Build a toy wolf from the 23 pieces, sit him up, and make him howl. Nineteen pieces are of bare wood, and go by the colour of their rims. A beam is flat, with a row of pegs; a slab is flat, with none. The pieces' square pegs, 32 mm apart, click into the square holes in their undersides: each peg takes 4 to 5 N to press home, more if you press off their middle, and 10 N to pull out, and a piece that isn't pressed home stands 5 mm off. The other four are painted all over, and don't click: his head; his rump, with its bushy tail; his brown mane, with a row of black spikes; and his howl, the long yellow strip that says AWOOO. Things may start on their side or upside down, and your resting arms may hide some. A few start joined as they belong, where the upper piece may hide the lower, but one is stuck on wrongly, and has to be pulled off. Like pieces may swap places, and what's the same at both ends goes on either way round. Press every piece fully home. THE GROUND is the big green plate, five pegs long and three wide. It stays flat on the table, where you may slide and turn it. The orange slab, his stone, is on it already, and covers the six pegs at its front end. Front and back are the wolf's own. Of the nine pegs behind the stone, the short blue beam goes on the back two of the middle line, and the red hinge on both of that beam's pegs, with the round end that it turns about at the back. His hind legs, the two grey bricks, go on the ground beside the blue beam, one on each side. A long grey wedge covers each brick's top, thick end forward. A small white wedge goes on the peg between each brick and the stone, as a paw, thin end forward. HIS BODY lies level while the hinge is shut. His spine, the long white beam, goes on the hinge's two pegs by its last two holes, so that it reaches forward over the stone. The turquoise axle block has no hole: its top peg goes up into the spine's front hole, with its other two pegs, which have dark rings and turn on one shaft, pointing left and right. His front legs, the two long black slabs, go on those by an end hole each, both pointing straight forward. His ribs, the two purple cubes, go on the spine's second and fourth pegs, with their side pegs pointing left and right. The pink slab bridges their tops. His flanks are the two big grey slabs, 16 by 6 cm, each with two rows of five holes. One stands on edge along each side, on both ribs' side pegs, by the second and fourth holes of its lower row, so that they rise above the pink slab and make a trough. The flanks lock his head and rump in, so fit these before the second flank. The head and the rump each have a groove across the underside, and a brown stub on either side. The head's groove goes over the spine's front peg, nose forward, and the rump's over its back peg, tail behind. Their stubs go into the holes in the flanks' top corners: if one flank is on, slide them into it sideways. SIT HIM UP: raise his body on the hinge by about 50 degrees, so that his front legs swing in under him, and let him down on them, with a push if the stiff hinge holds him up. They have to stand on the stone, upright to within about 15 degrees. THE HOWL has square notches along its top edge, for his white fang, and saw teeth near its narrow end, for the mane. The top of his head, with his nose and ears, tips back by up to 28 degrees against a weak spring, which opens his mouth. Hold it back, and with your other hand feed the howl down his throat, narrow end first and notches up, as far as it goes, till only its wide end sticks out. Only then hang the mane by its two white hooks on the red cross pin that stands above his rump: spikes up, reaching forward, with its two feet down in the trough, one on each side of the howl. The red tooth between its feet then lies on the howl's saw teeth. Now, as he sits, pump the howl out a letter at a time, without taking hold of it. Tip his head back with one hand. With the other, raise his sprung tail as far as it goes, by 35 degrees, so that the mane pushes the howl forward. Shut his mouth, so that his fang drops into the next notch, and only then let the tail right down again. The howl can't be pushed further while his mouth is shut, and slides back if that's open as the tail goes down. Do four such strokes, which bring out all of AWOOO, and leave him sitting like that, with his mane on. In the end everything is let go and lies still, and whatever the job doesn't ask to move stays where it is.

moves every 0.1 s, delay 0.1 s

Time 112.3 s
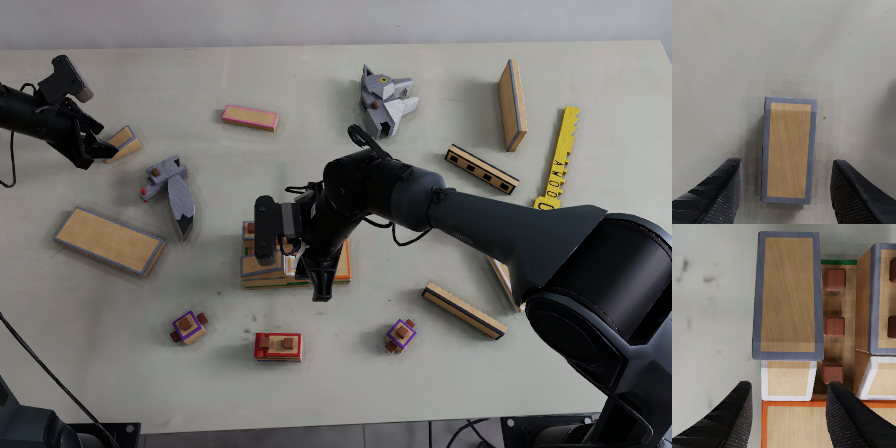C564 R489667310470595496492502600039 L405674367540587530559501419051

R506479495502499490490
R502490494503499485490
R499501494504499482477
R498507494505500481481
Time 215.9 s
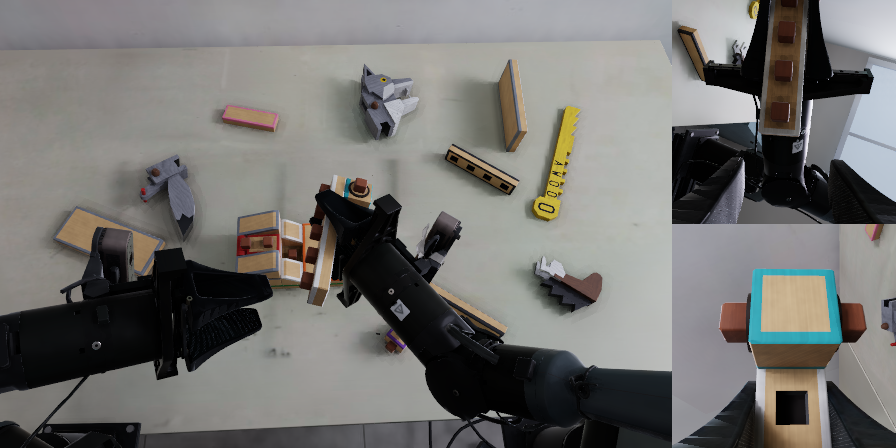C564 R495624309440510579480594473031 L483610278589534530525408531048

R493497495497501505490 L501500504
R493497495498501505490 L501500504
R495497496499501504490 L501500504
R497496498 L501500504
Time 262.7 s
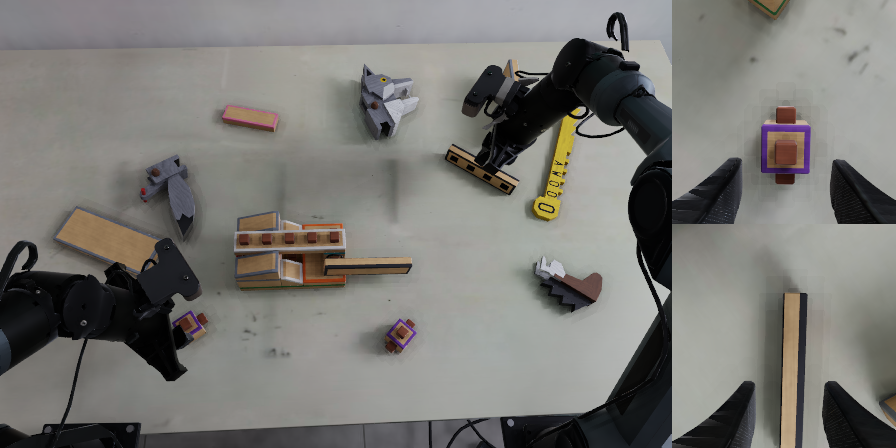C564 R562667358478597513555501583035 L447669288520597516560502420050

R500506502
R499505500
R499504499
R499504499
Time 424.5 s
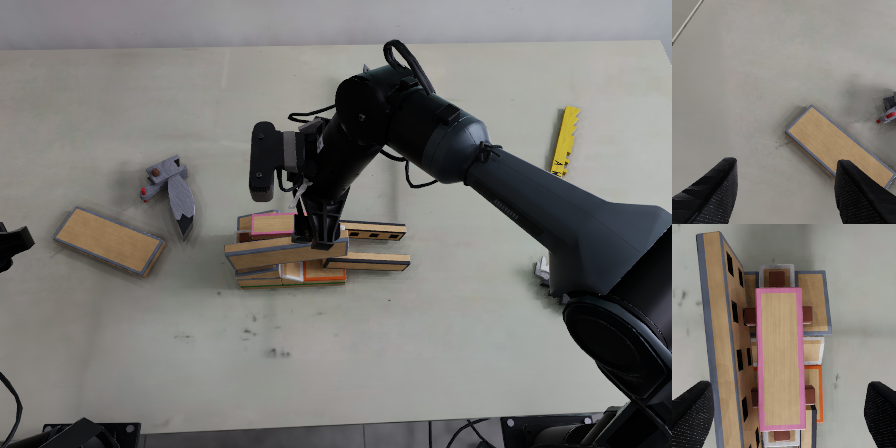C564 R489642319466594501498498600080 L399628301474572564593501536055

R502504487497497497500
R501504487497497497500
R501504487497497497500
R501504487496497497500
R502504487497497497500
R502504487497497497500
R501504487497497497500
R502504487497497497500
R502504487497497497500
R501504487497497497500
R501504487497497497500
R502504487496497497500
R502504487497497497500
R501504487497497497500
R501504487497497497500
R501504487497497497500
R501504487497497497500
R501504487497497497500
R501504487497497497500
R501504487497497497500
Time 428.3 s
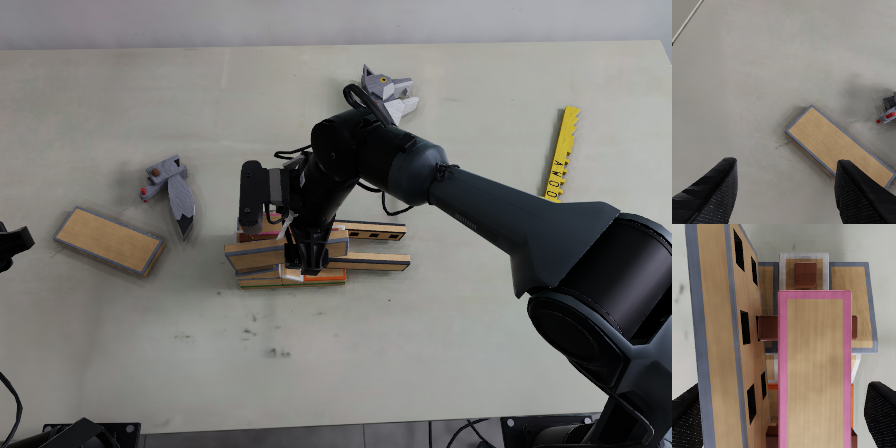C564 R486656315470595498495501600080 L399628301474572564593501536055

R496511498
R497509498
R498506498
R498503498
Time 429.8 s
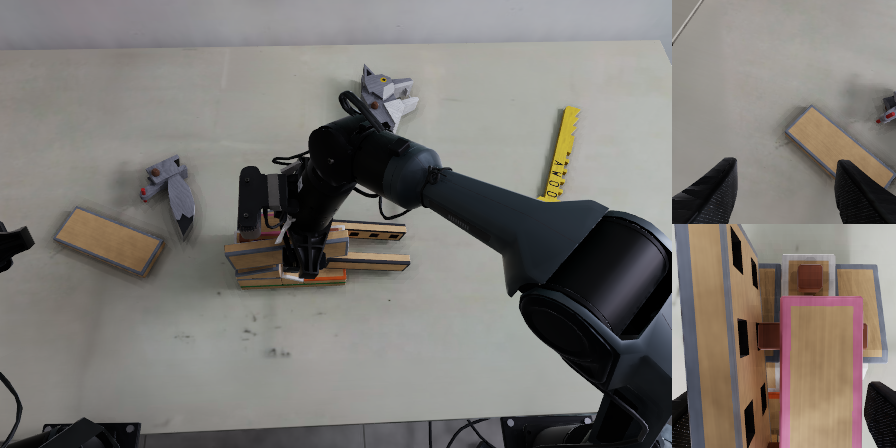C564 R485658315470595497494502600080 L399628301474572564593501536055

hold
R500500499500500500460
R500500499500500500460
R500500499500500500460
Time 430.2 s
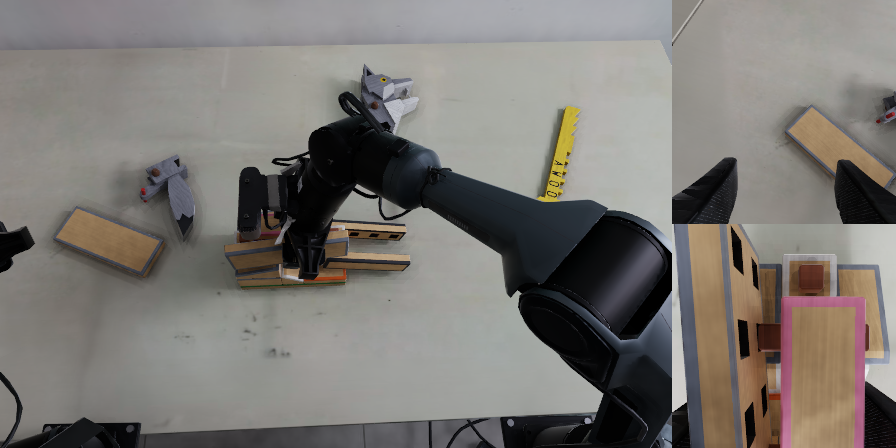C564 R485659315469595497494502600049 L399628301474572564593501536055

R500500500500500500460
R500500499500500500460
R500500499500499500460
R500500499500499500460
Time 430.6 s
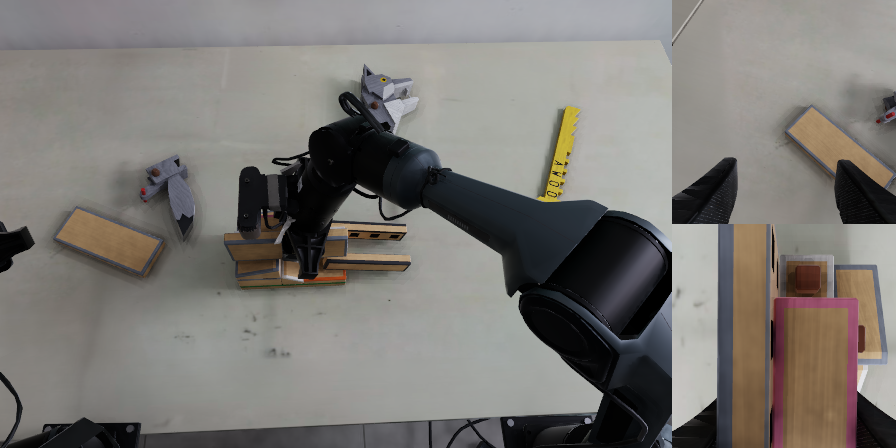C564 R485659315469595497494502600046 L399628301474572564593501536055

hold
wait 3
R501500499499500500516 L507507510496500498500
R502500499499500500516 L515515521491500496500
R502500499499500500513 L517517527489499495500
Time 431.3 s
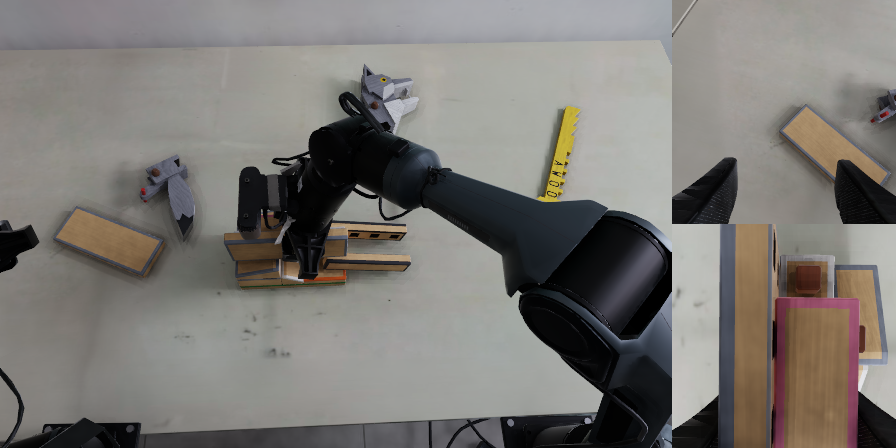C564 R485659315469595497494502600053 L401629303476573564594500535055

R506485501500501501500 L517519528488498497500
R509470502 L518520526489498498500
R512458502502501502500 L519522525489498500500
R510465503502502502500 L512516517492498500500
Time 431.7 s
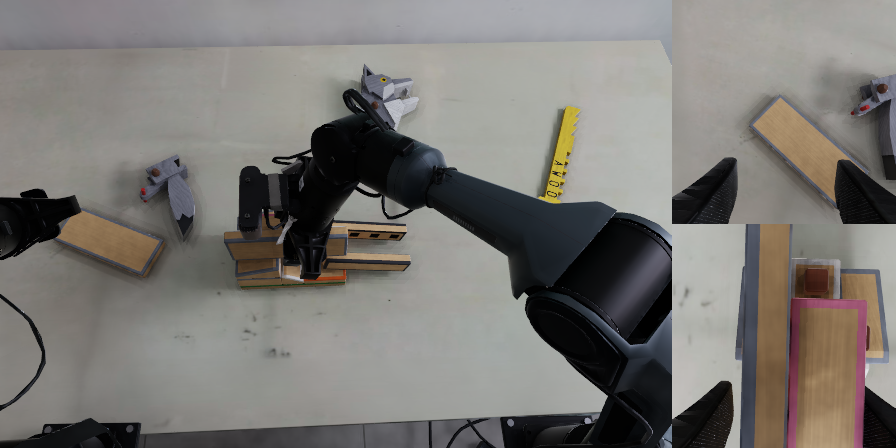C564 R485655314468595496492501600059 L408635312480581554594500535055

R510463507503503503505 L514517516492498502500
R511460511504505505505 L518517518493498503500
R513455515505507506500 L522520521492498504500
R515465524503511504506 L524522521493498505500
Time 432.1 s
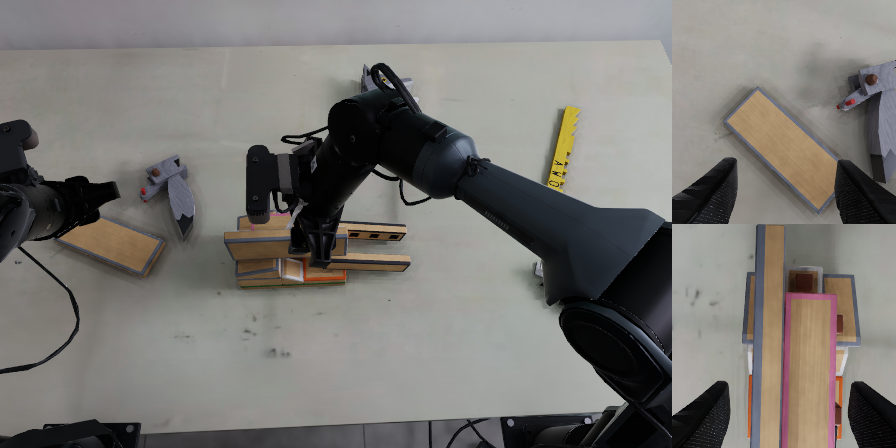C564 R488645315465594499493498600063 L415641319479585548594504535056

R515477532501515503506 L525523519494498506500
R517487535499518501500 L525522518496498506500
R518495537498519500506 L526522517497499507500
R520502538497519499506 L527522516498499507500
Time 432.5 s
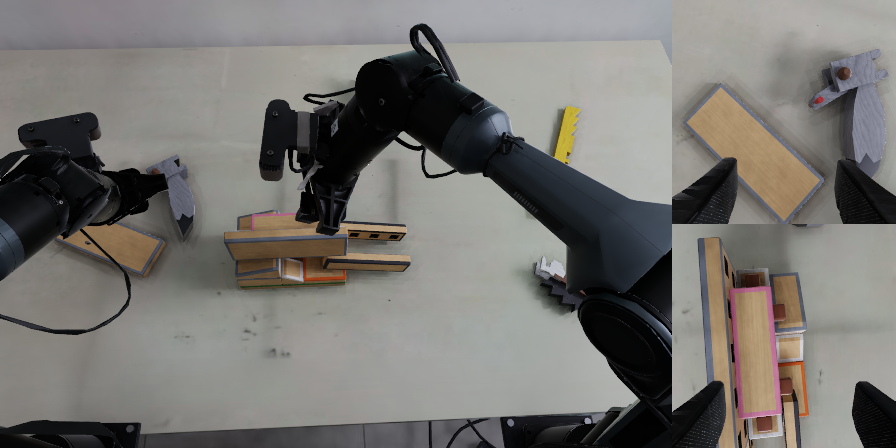C564 R491638324461592506507496600069 L425649325475587543593510534056

R521504537497518499500 L527522515499499508500
R522505537497519499500 L527523513500500508500
R523506537497519498500 L527524512501500508500
R523507536497519498500 L526523512501500507500
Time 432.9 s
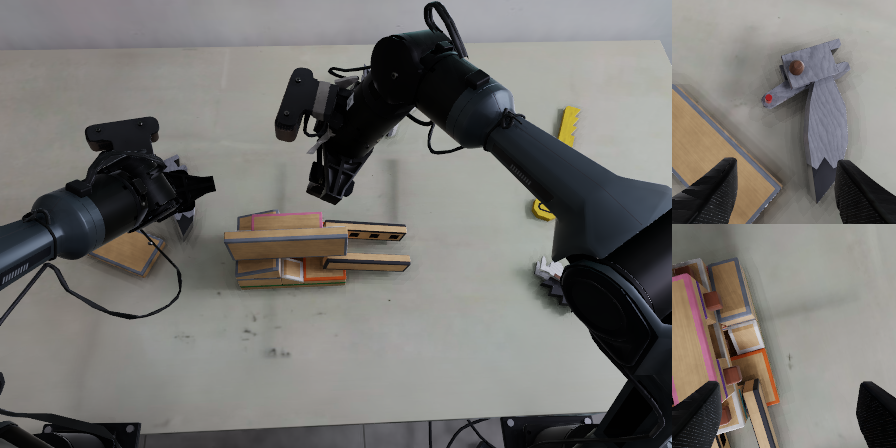C564 R497641336463593510527500596072 L438658331470585543593516532056

R525509537497519498500 L514527515501500506500
R527510538496520499500 L502531518501499505500
R526509534497518499500 L497530518501499504500
R528510533497518499500 L497519514502500503500
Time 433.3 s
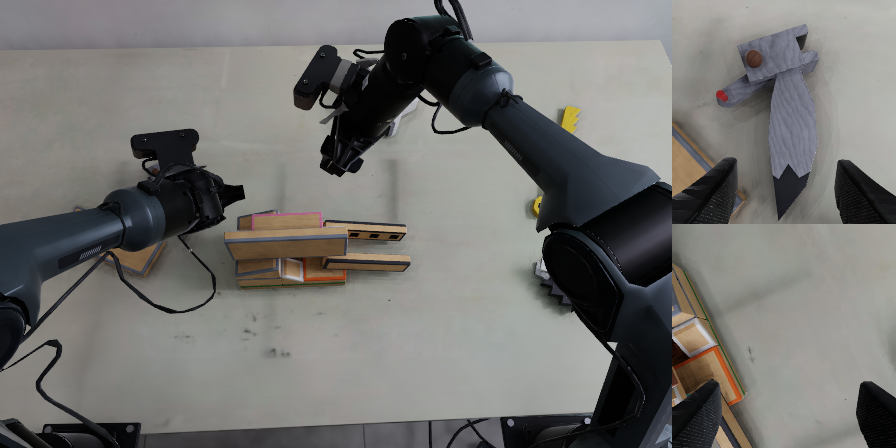C564 R502645346466593513542503591072 L442666334467584543593521532056

R530510533497519498500 L497508509
R529509532497518498500 L496502505
R531511531497519499500 L496501504
R533512531497519499500 L496501503
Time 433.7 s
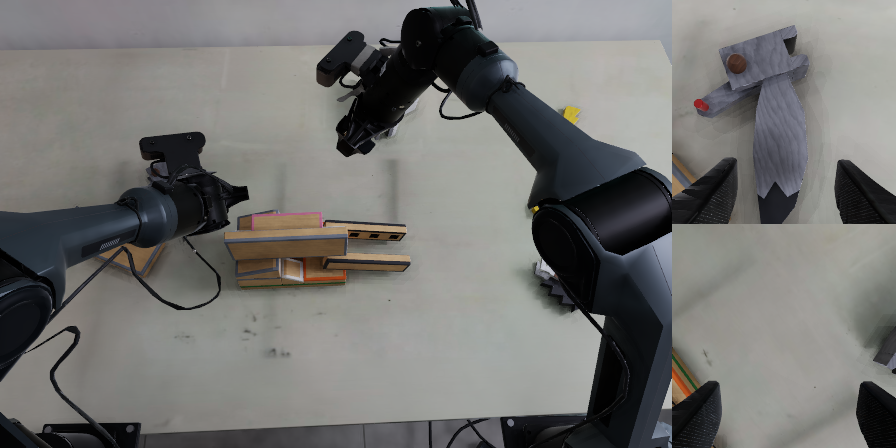C564 R509650355470594515558506582072 L442669336467583545593520531056

R532512530498519499500 L496502502
R534512530498519499500 L496502503
R534513529498518499500 L496501503
R532512527499517499500 L496501502
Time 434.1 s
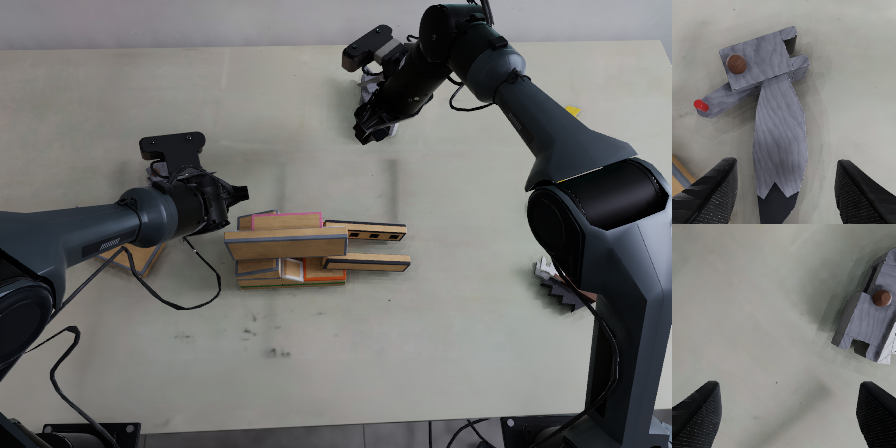C564 R518656364473595516571508570072 L443669336467583545593520531056

R526507521499514499500 L496501502
R517508516500510499500 L496501502
R511509514501507499500 L496501502
R509510513501506499500 L496501502
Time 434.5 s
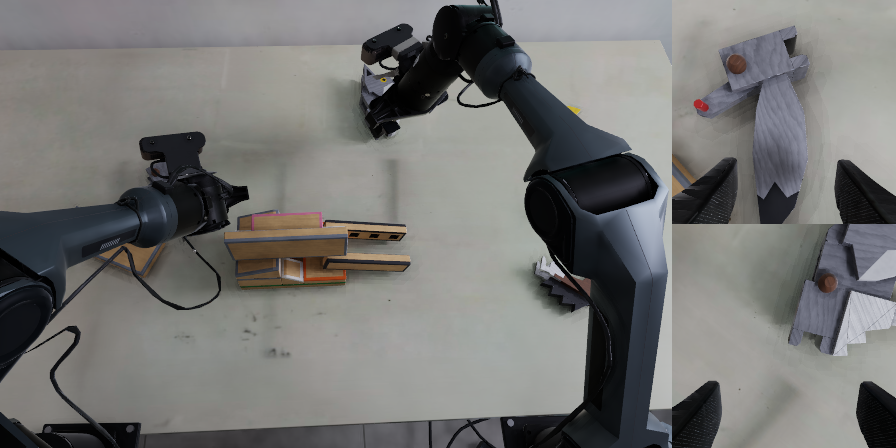C564 R524661369476596516579509561072 L442670336467583545593520531056

R509508513502506499500 L496501502
R509505513502506500500 L497501502
R509503513502505500500 L498500501
R508503512502505500500
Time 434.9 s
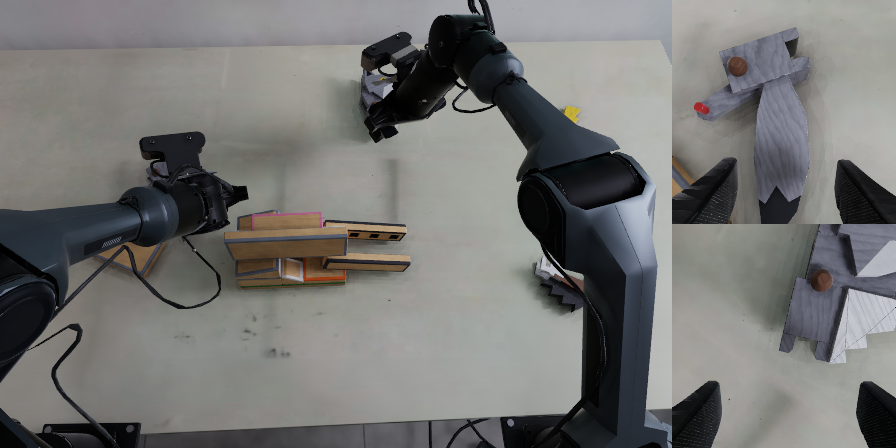C564 R524666370477596516580510559072 L442670337466582545593521531056

R508502512503505499500
R508502512503505499500
R507500511502505500500
R507498509502504500500
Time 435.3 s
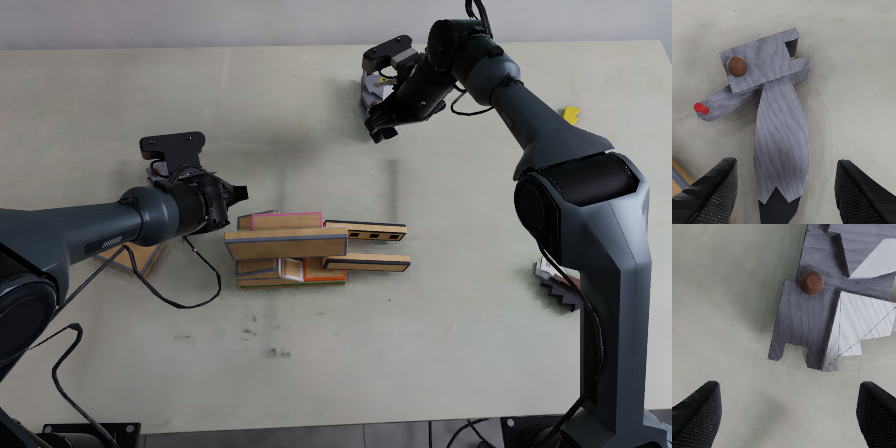C564 R525668371477596516581509558072 L442670337466582545593521531056

R507496509502504500500
R507494508502504500500
R507494508502504500500
R507495508502504500500
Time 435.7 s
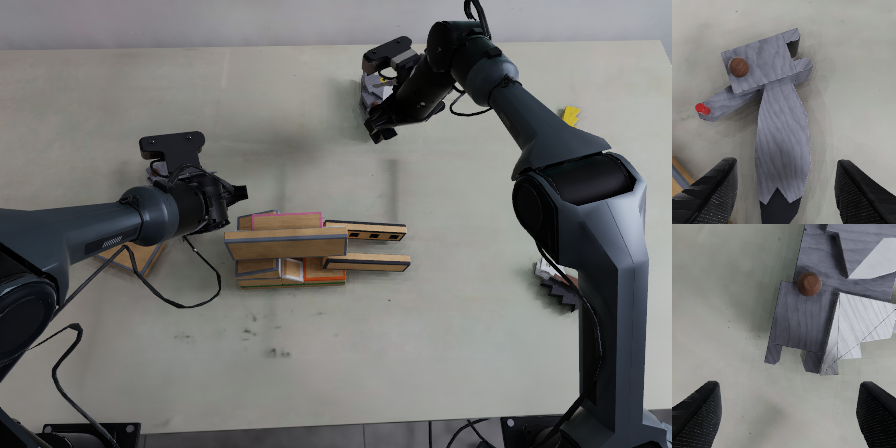C564 R525669372477596516581509557072 L442670337465582545592521532056

R507495507502504500500
R507495507502504500500
R507494507502504499500
R507495507502504499500
R507495507502503500500
R507494507502503500500
R506494507502503500500
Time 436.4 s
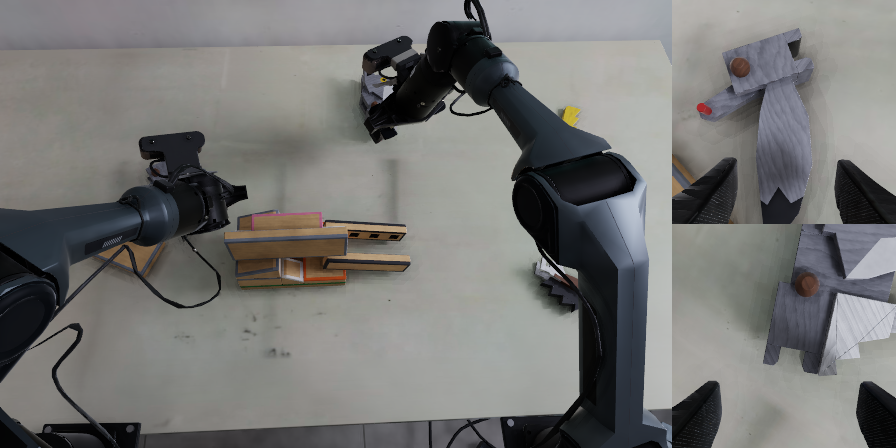C564 R525669372477596517582509557072 L442670337465582545592522532056

R507495507502503499500
R507495507502503499500
R507494507502503500500
R506494507502503500500
R506494507502503500500
R507494507502503499500
R507495507502503499500
R507495507502503500500
R506495506502503500500
R506495506502503500500
R507495507502503499500
R507495506502503499500
R507495506502503499500
R506495506502503500500 L497507504
R506495506502503500500 L494513508
R506495506502503500500 L494515509
R507495506502503499500 L497511508
R507495506502503499500 L499509507502501497500
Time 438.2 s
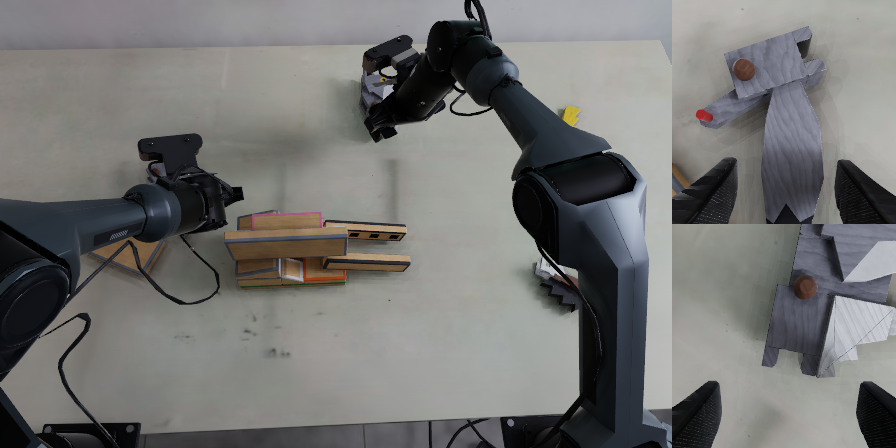C564 R525669372477596517582509557072 L439673338463582544592524532056

R506495505501503500500 L500508507502501497500
R505495505 L500509506
R505495505 L499509503
R505495505 L499509503
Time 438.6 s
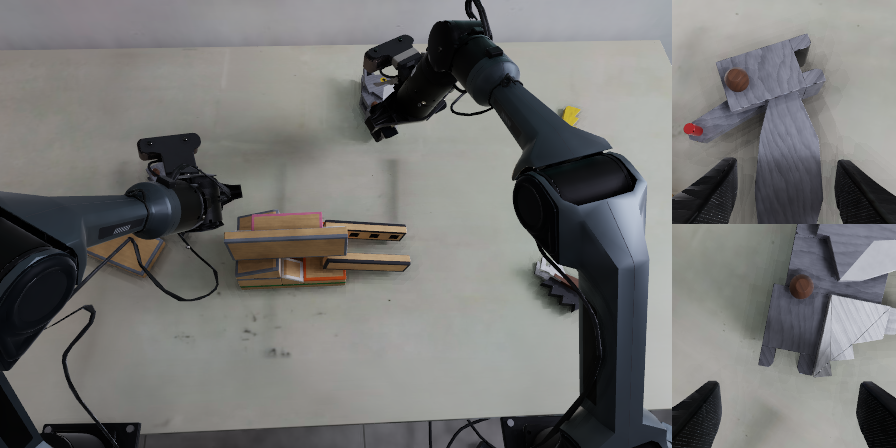C564 R525669373478596518582509556072 L438676341464581546592522533056

R505496504 L499509503
R505496504 L499509503
R504496503 L501506502
R503496503 L502503501
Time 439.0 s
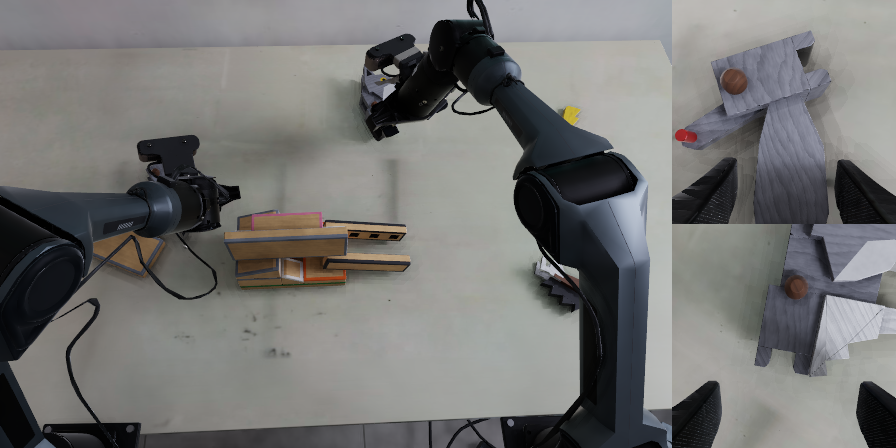C564 R526669373478596518583509556072 L437678341464581546592522533056

R502496503 L502502501500501498460
R502496503 L502501501500501498460
R503496503 L502501501500501499460
R503497503 L502501500500501499465
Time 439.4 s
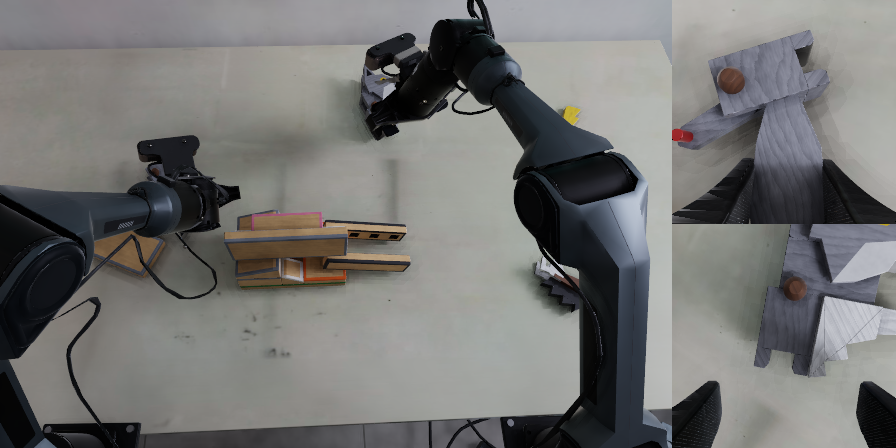C564 R526668373477596518583509556072 L437678341464581546592522532036

R503497502 L502501500500501499465
R503497502 L502501500500501499465
R503497502 L502501500
R503497502 L502501500
R503497502 L502501500
R503497502 L502501500
R503497502 L501501500
R502497502 L501501499
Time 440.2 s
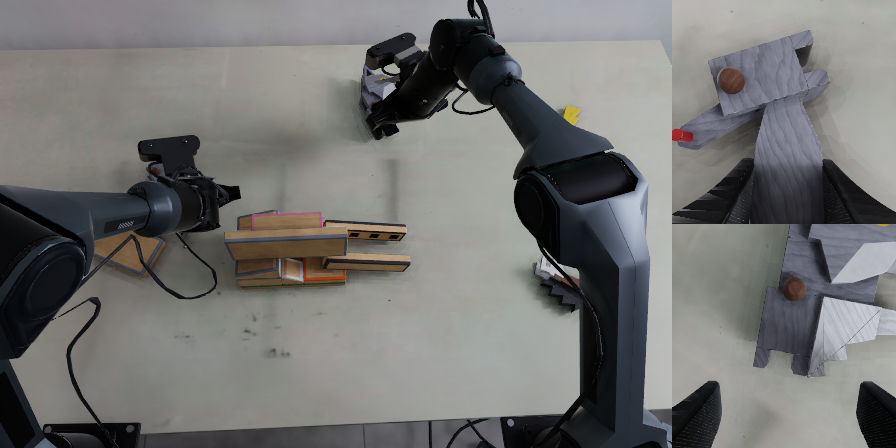C564 R526668373477596518583509555072 L437678342465581546592522532036

R502498501
hold
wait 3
L499478501501500500490
L498455504502499501490
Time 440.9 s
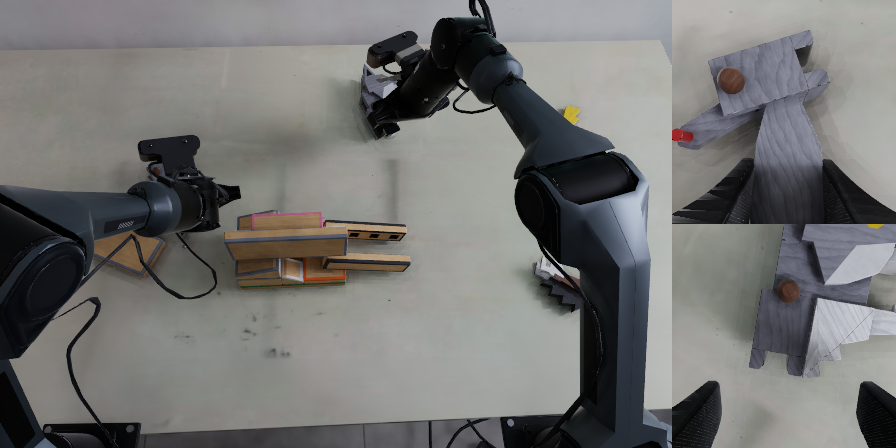C564 R526668374478596519583509555072 L438678342465581547592521532036

L497436504
L494425505502497502490
L487436496497493498490
L481450488492490494490
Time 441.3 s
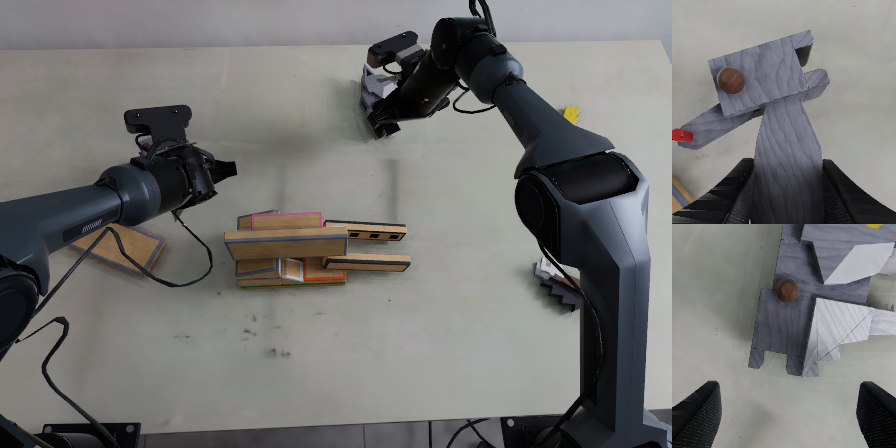C564 R526668374478596519583509555072 L438661344466581548593520532036

L479472483488487490490
L481487481487487487490
L486497483488487484490
L490500485489487483490
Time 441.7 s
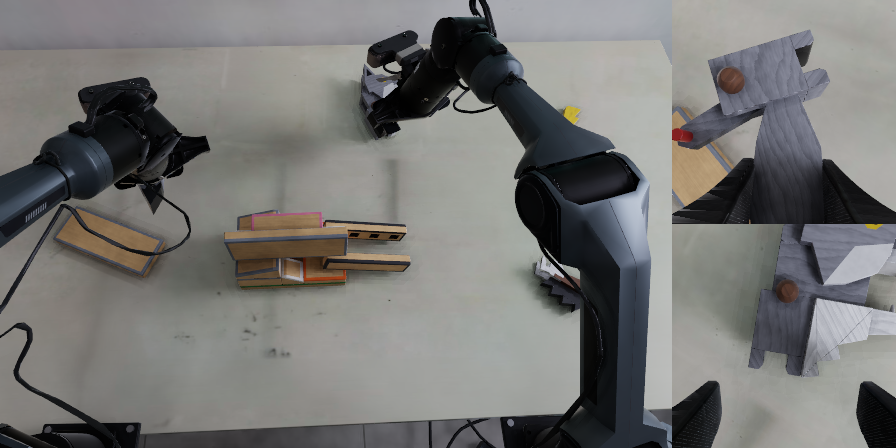C564 R526668374478596519583509555072 L432653339470590533589514543036

L493501488490487482490
L494501490491488482490
L496501493492488481490
L497502495493488480490
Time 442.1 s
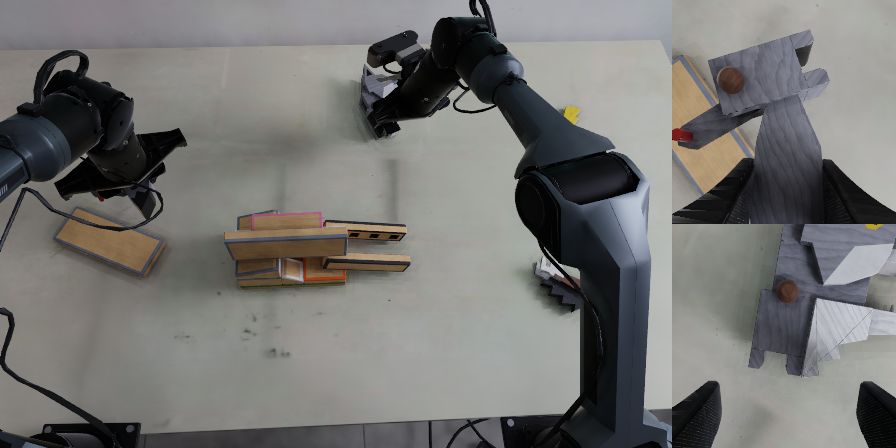C564 R526668374478596519583509555072 L428656335486597518582501558036

L499503498494488480490
L500503499495488480490
L501501502496488479490
L502499504497488479490
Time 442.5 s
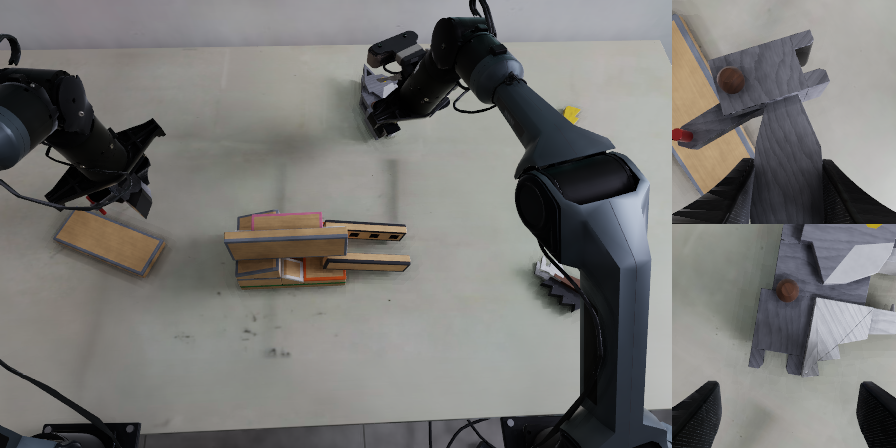C564 R526668374478596519583509555072 L426658334505599512570488570036

L503497507498488479490
L504496509500488479490
L504494512501488479490
L504493514502487479490
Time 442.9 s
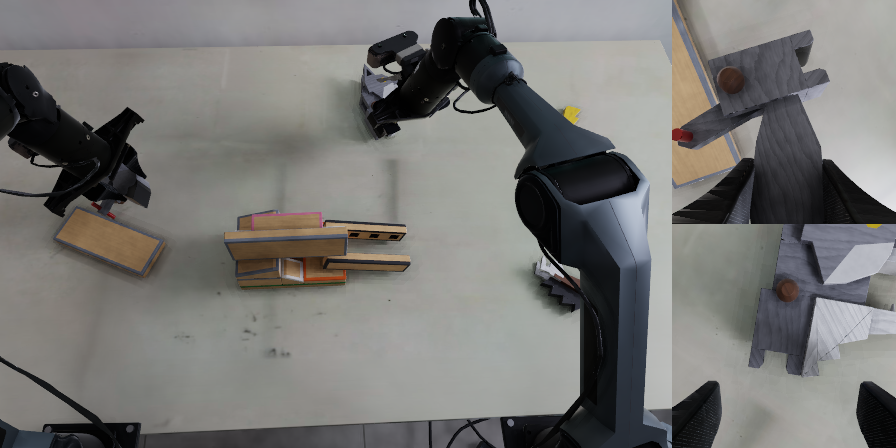C564 R526668374478596519583509555072 L426658336523597513556476579036

L503491516503487479490
L503489517503487479490
L502488519504487479490
L501487520505487479490
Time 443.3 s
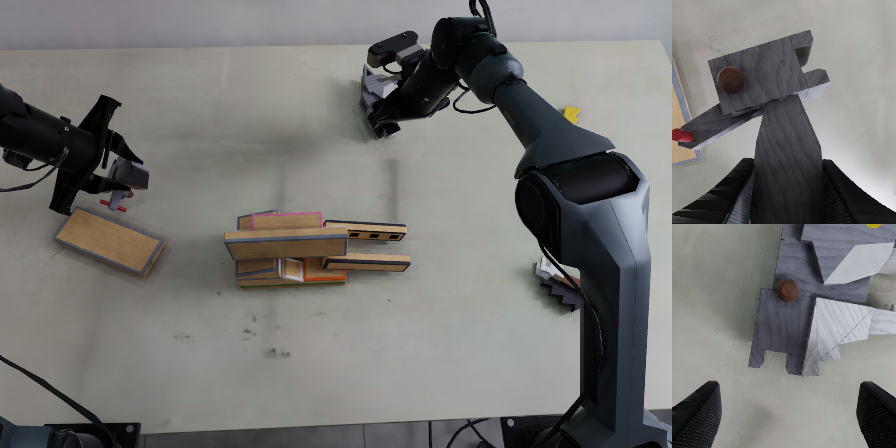C564 R526668374478596519583509555072 L425657341540589521535465587036

L501487521505486480490
L500487522505486480490
L499488523504485481490
L498488523504484481490
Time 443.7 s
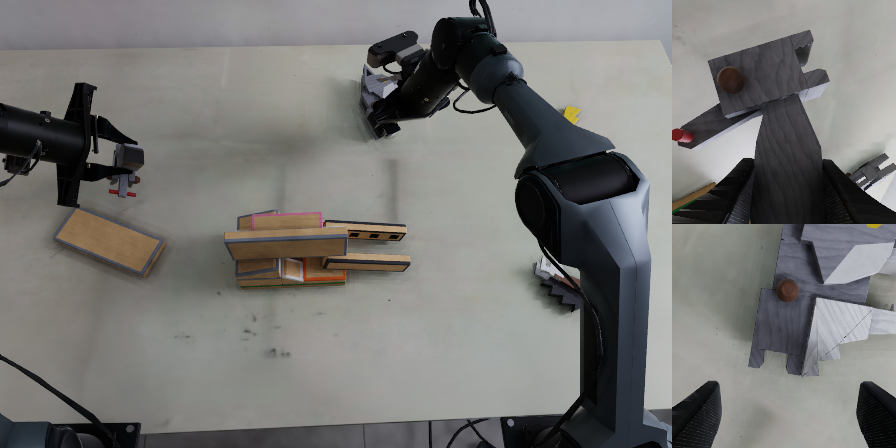C564 R526668374478596519583509555072 L424656347552579532510457590036

L497489524504484481490
L495490525504483482490
L493492524504483482490
L492493523503483483490
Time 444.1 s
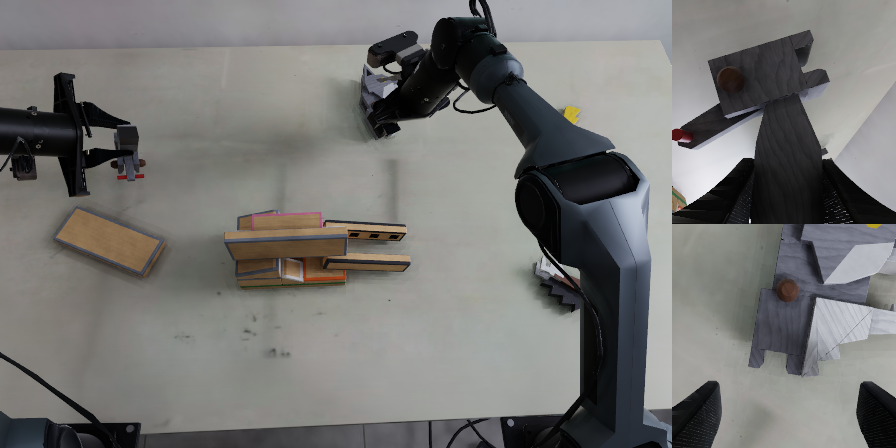C564 R526668374478596519583509555072 L422654354559568544484456588036

L490494522503482483490
L488495522503482483490
L485497521502481483490
L483498521502482483490
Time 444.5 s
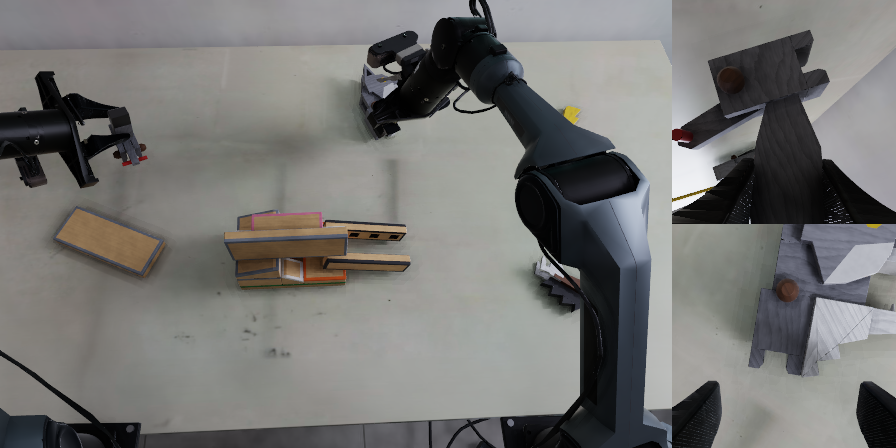C564 R526668374478596519583509555072 L419654360559557558459460582036

L488497515502488488490
L493502509503493493490
L497506506503496496490
L498508504503497497490
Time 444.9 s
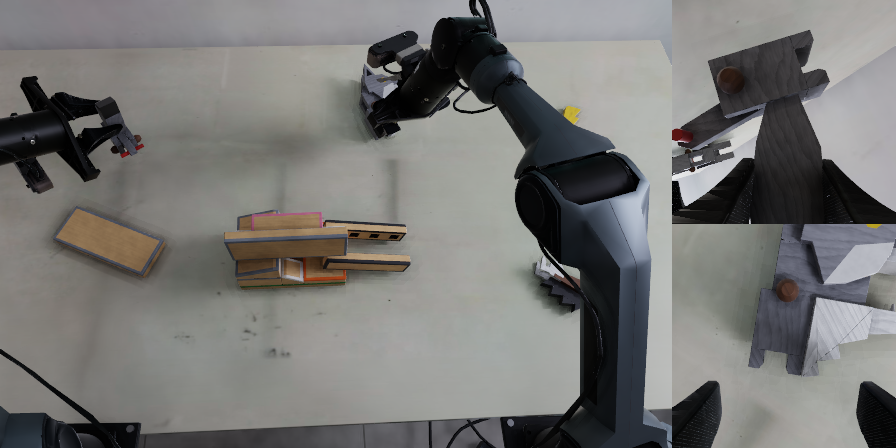C564 R526668374478596519583509555072 L414657364555551566443466575036

L499507504502498497490
L499504504503499497490
L499502504503499497490
L500502504503499498490
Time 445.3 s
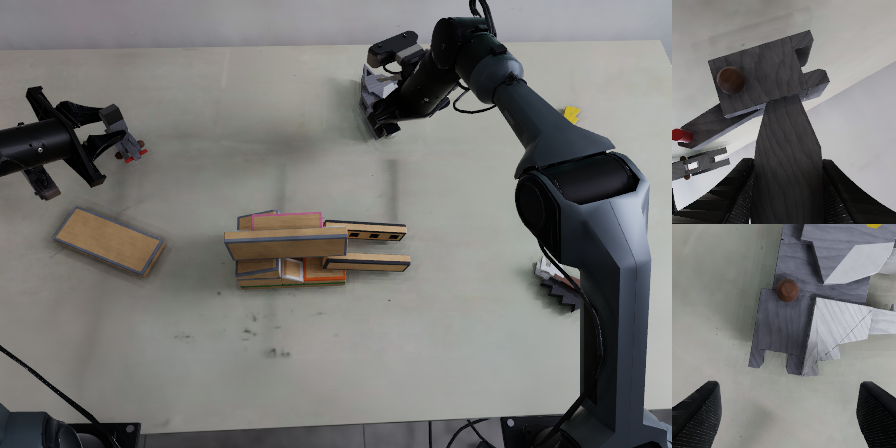C564 R526668374478596519583509555072 L413661365555550567441467573036

L500502504503499498490
L500501504503499498490
L500498503503499498490
L500496503503500498490
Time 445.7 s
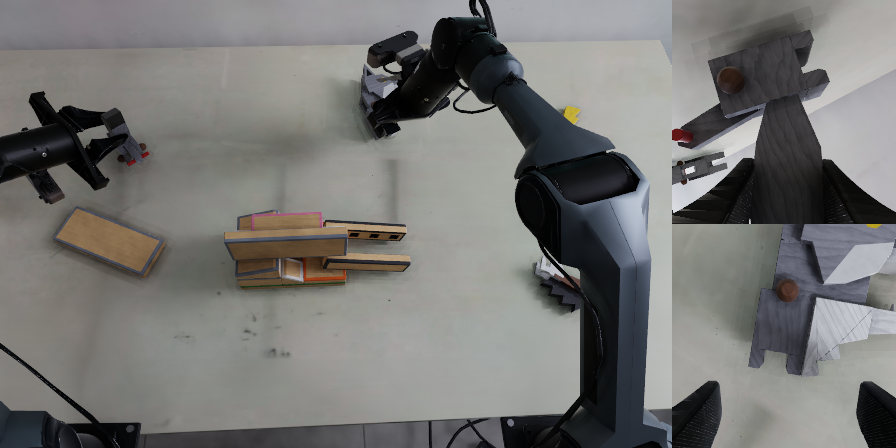C564 R526668374478596519583509555072 L413664365554550568440467573036

L501494503503500498490
L501494503503500498490
L501493503503500498490
L501493503503501498490
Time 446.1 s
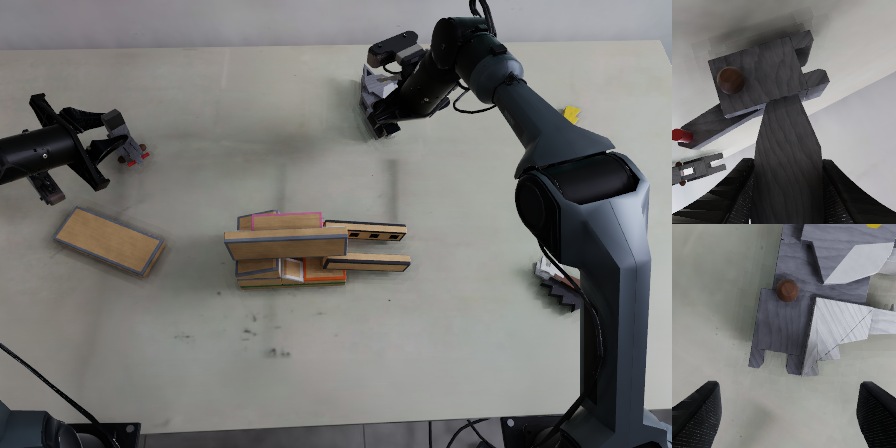C564 R526668374478596519583509555072 L413664365554550568439467572036

L501493503503501499490
L502493503503501498490
L502492503503501498490
L502492503503501499490
L502492503503501499490
L502492503503501499490
L501492503503501499490
L501492503503500498490
L501492503503500499490
L502492503503501499490
L502493503503501499490
L501493503503501499490
L501492502503501499490
L502492503503501499490
L502493503503501499490
L502493502503501499490
L501492503503501499490
L501492503503501498490
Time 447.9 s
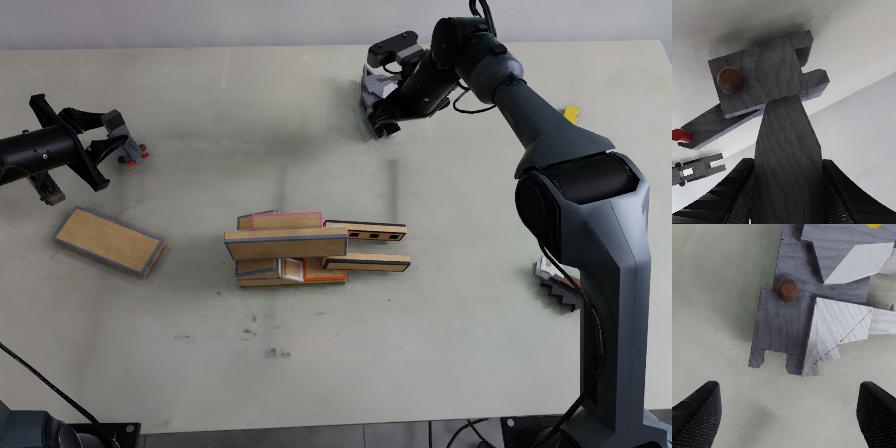C564 R526668374478596519583509555072 L413664365554550568439467572036

L502492503502501498490
L501495502502501498490
L501497502502501497490
L500499502502502496490
L500499502502502496490
L501497502502502496490
L502497501502502498490
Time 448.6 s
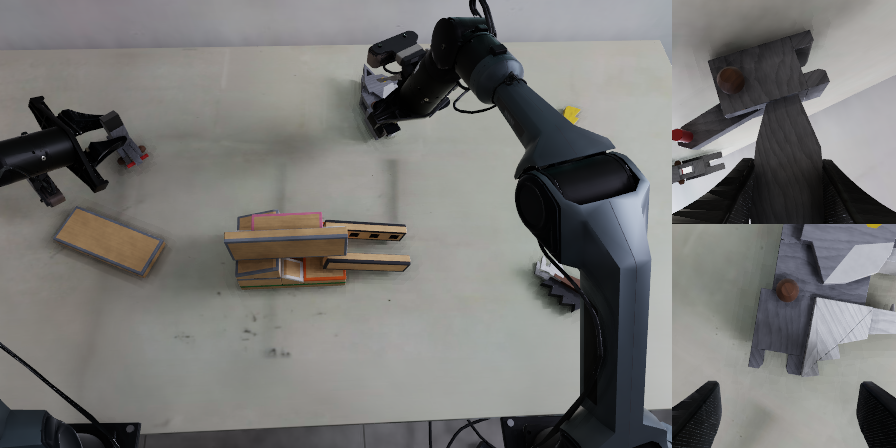C564 R526668374478596519583509555072 L412665365555548568438469572036

L502497501
L502497501
L502497501
L502497501
L502497501
